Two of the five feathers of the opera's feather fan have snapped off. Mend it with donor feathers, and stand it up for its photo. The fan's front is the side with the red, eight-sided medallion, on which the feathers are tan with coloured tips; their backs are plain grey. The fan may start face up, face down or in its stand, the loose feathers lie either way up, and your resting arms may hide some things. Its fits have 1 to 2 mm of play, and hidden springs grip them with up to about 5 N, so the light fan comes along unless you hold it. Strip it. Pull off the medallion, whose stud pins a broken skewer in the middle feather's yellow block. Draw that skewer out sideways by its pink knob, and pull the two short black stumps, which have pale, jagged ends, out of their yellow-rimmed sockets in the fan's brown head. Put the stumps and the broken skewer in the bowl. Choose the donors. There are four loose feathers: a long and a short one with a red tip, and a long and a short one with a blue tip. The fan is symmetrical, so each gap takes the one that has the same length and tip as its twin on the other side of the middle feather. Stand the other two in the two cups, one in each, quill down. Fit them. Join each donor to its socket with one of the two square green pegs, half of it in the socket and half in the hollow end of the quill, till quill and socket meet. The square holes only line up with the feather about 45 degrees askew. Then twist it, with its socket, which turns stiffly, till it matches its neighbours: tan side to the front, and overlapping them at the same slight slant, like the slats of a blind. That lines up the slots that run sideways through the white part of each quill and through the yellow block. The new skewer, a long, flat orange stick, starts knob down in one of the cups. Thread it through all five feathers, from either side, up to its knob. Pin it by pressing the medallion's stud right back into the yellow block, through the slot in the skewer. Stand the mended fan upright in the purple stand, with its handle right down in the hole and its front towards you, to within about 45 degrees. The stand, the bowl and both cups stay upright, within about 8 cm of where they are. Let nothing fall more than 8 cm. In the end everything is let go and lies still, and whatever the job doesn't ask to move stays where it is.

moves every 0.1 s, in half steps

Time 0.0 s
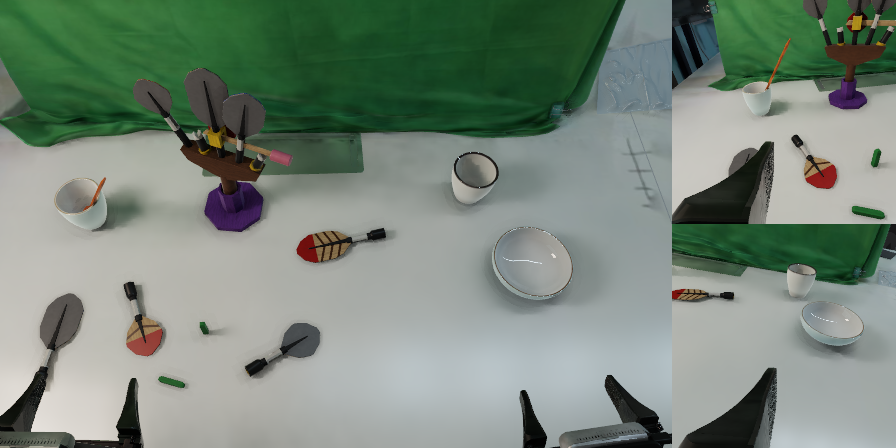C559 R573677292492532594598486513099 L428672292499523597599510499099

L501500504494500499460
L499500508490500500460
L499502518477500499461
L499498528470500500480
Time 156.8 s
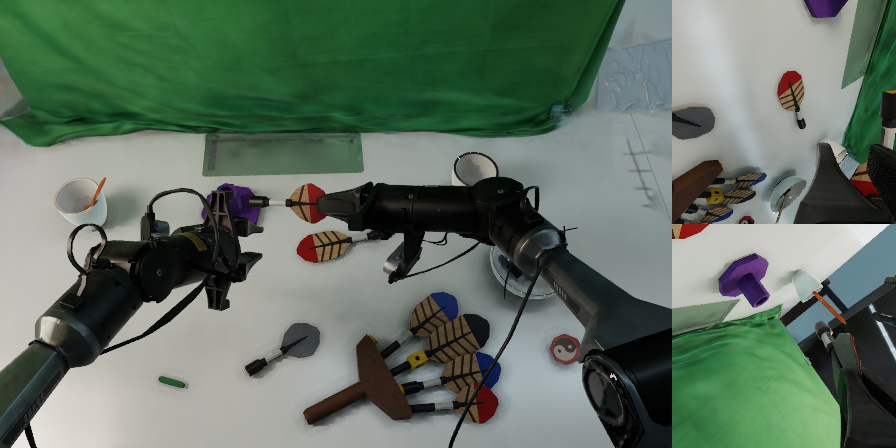C559 R496663348410534526458441431002 L473672335539577550507443582028

L428614379439514545500
L419604376440512547500
L407588373441508548500
L398578371442506550500
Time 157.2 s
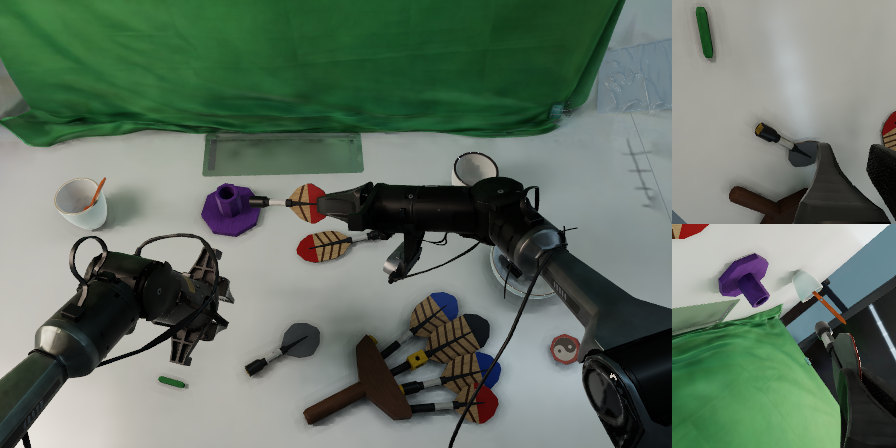C559 R496663348410534526458441431002 L463685319524594524522471593028

L404570389450504544500
L413566405457502539500
L440562442473500525500
L464560467483500515500
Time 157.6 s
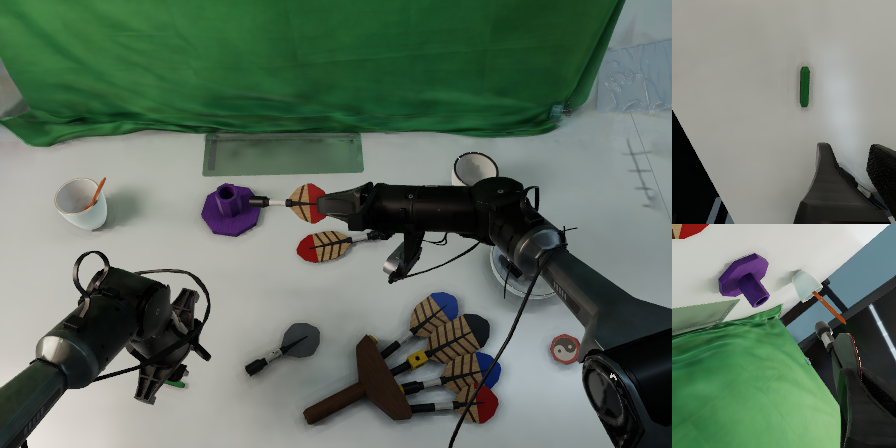C559 R496663348410534526458441431002 L450695304504600503528497596028

L479544481489500508500
L487530489494500505500
L490518490495500504500
L492516489494500505500
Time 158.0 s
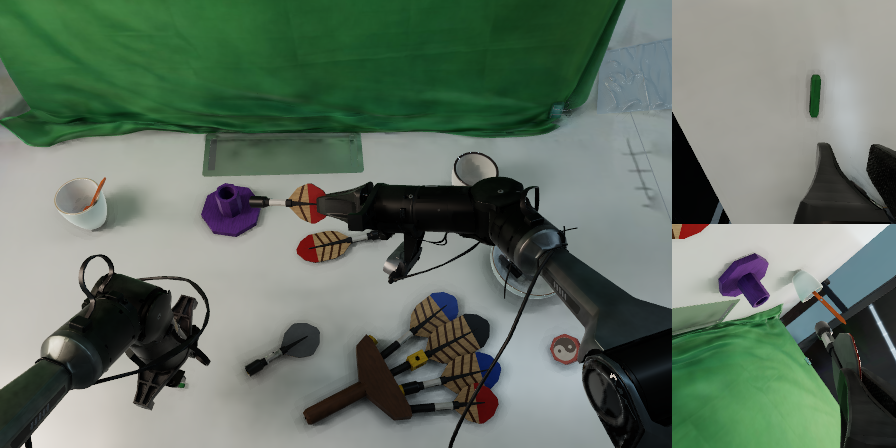C559 R496663348410534526458441431002 L449698303503600501527498596028

L492516489494500505500
L492516489494500505500
L493514490494500502500
L495508494
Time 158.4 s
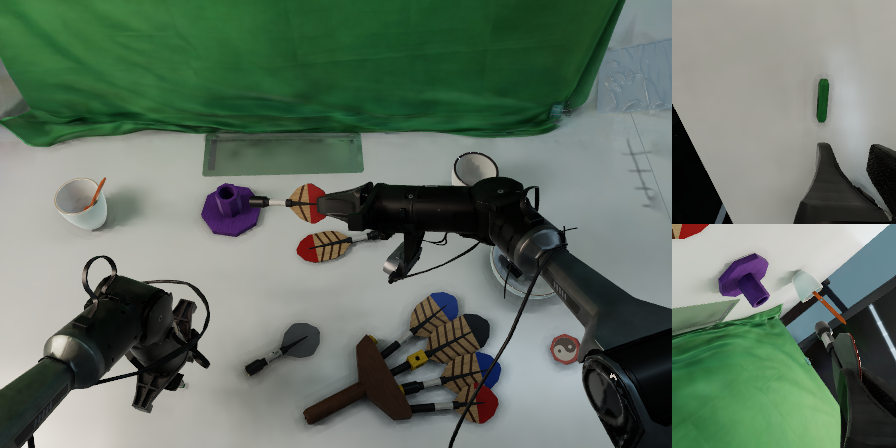C559 R496663348410534526458441431002 L448699302501600499527500596028

L498504497
hold
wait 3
L495514496
L489526495
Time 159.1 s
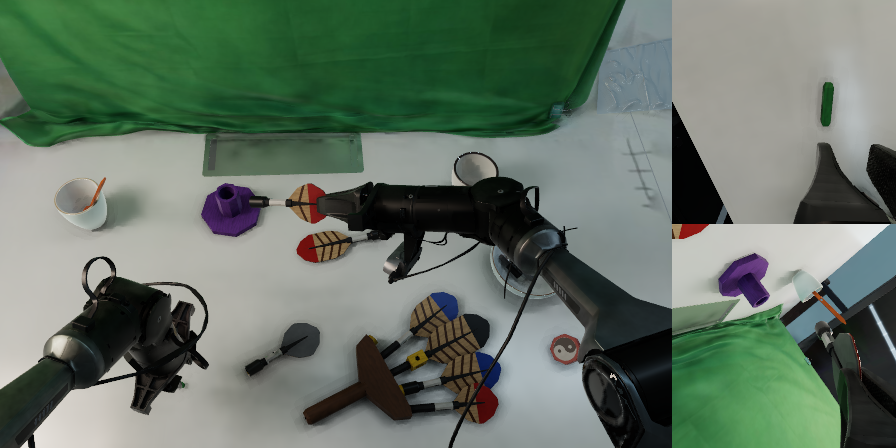C559 R496663348410534526458441431002 L447701302501600498527501596028

L485548496
L485562496503498500500
L491556502
L498544504
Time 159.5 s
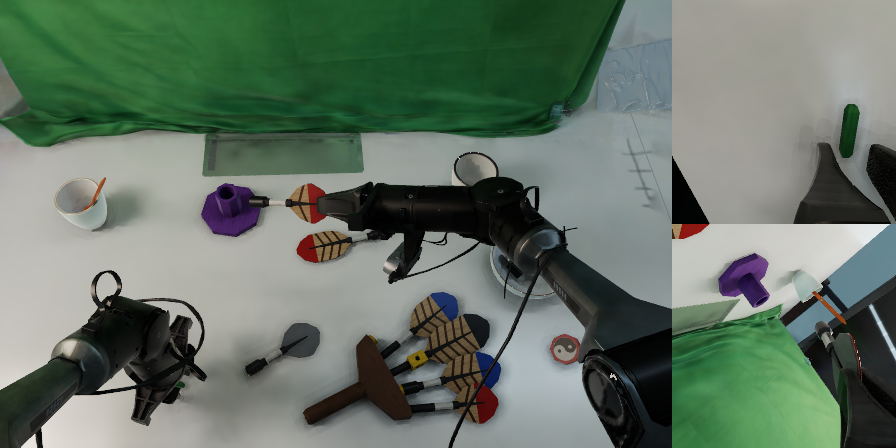C559 R496663348410534526458441431002 L445710301501600499526501596028

L500522507
L501508504
hold
hold
